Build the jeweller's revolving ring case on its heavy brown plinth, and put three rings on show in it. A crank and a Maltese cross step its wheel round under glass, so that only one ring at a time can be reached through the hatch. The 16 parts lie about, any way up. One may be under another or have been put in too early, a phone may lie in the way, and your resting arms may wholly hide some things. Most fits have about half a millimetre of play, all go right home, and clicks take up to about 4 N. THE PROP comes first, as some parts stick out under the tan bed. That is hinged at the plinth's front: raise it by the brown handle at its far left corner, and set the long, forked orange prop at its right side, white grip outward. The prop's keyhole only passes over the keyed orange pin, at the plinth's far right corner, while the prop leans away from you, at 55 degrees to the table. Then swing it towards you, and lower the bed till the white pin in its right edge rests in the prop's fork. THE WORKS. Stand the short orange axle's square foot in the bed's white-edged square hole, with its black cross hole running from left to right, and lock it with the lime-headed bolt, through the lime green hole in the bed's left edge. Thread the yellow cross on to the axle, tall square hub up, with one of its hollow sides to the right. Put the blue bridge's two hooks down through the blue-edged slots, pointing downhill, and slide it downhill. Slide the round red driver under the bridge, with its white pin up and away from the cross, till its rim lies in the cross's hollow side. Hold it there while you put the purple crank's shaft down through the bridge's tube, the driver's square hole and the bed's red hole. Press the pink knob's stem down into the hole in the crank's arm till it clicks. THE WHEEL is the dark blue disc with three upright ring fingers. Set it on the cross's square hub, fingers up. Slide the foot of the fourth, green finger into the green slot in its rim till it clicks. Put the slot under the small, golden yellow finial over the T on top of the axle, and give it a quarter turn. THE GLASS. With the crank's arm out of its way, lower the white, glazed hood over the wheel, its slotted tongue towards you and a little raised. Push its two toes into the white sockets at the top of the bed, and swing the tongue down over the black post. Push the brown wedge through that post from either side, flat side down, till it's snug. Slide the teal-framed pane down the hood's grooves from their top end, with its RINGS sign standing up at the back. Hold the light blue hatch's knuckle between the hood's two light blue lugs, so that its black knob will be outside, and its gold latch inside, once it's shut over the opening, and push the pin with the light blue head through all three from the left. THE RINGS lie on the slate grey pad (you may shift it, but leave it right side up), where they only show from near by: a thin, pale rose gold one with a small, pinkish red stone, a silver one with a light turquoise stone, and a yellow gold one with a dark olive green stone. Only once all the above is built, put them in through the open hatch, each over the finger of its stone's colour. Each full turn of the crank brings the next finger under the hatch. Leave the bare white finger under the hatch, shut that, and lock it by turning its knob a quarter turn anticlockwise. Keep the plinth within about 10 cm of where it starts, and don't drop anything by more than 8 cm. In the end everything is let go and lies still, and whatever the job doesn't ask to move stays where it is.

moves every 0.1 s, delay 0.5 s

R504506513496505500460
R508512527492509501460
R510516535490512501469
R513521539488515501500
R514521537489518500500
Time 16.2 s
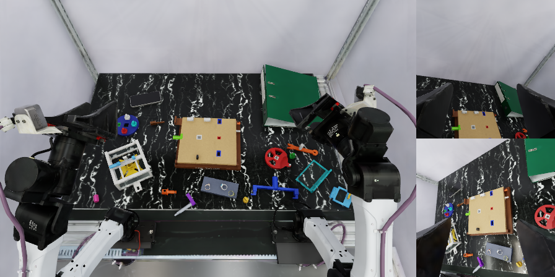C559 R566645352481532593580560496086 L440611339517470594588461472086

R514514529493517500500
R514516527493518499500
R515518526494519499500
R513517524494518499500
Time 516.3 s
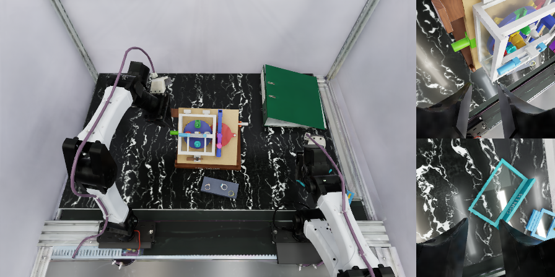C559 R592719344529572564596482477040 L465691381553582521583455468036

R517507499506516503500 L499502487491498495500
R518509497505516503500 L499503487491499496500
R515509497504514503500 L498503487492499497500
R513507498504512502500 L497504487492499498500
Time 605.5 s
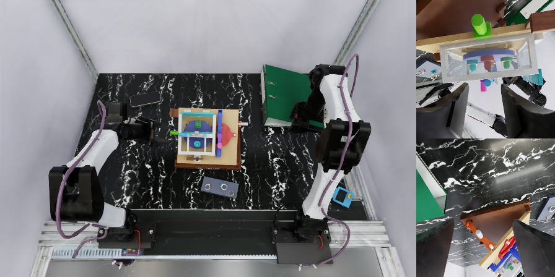C559 R580704383494599487472486405081 L462701377564564543516434574044

R547505469500505481500 L506495490500503494500
R546507469500504481500 L506496489500503495500
R545509468499504481500 L505497489500503495500
R543511468499504482500 L504497490500503496500
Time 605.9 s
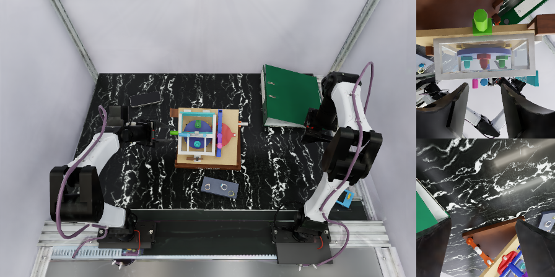C559 R591704373505599485465488407085 L463701377568560543505438578044

R543513468499504482500 L503497494500502497500
R541514468499504482500 L502498498
R540516468498504482500
R538518468498503482500
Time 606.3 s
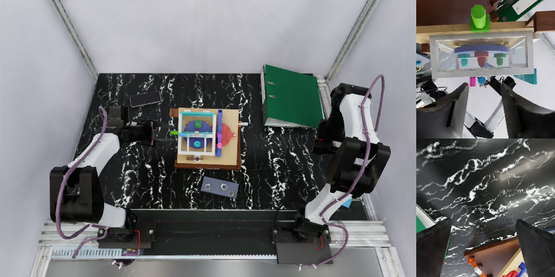C559 R600707363515597483458490410085 L464700377569558543504438578044

R537519469498503482500
R535521469497503483500
R533519473498502484500
R531517477498502485500
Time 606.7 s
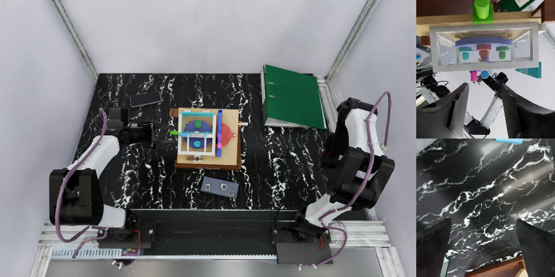C559 R609713350524595479451493413085 L465699375572555542503437578044

R527511484498501486500
R525508487499500487500
R523506489499500488500
R521506488498500489500
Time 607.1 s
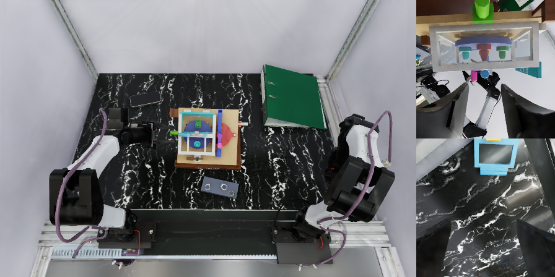C559 R613720341530592475447494415085 L465699375572555542503437578044

R520504489498501490500
R518503491497500491500
R517502491498500491500
R517502491497500491500
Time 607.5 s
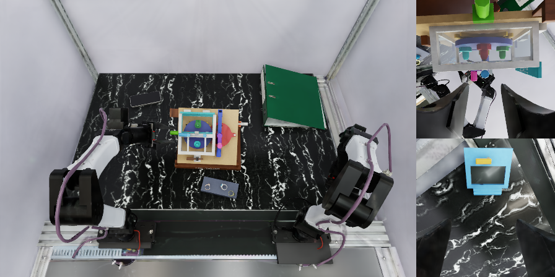C559 R616725335534590473445496417085 L465699375572555541503437578044

R516502490497500491500
R517502490497501491500
R516500491497501492500
R515497494498500492500
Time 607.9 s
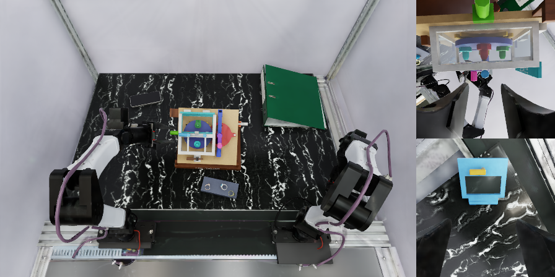C559 R618728332536589473444497417085 L465699375572555541503437578044

R515496496498500492500
R514496496498500492500
R514496495497500493500
R513496495497500493500
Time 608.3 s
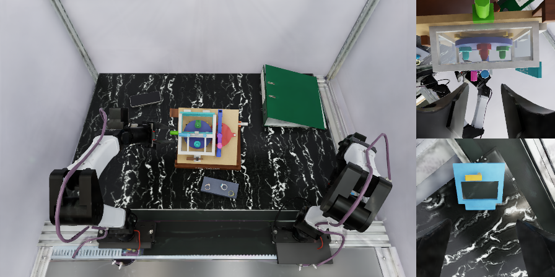C559 R618730331537589472444497417085 L465699375572555541503437578044

R512496495497500494500
R509497496498500495500
R506498498499500497500
R503499499
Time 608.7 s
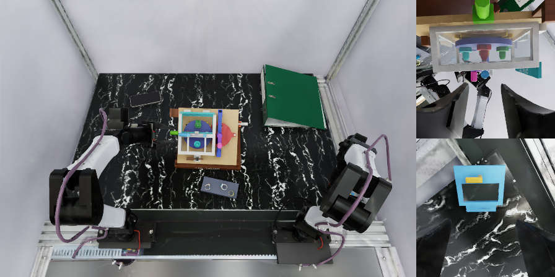C559 R619730331537588472443498418085 L465700375572556542503437578044

hold
hold
hold
hold
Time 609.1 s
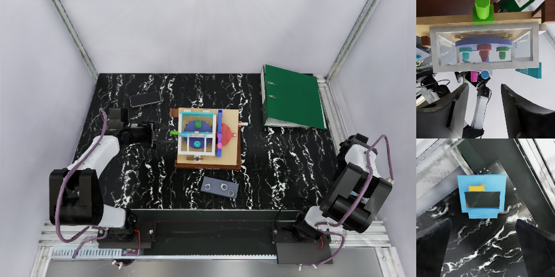C559 R621729329542586470443499418085 L465700375572556542503437578044

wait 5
R499502500 L502501500500500500490
R499503500 L505502500500499500490
R500504501 L507502501500499500492
R500504502 L508501503
R502507501 L507499506
R503510499 L507499507
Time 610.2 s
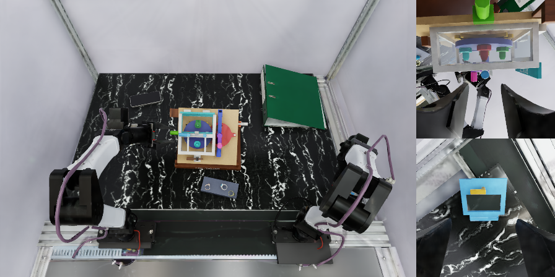C559 R622729329543585470443499418085 L465700375572556542503438578043

R505513498 L507501506
R506513499 L507502506
R506514500 L507503506
R506514500 L506503507
